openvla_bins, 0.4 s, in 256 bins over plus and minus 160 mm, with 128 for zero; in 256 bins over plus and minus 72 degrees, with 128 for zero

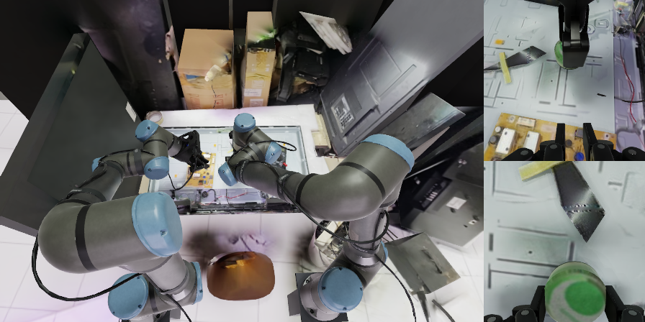R -1 32 1177, -3 52 85, 99 -12 11, 54. L -149 12 1104, 55 36 75, 16 84 -52, 19. Camera 1106, 2 -53 -85

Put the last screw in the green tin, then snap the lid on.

128 129 131 128 128 128 41 128 128 128 128 128 128 56
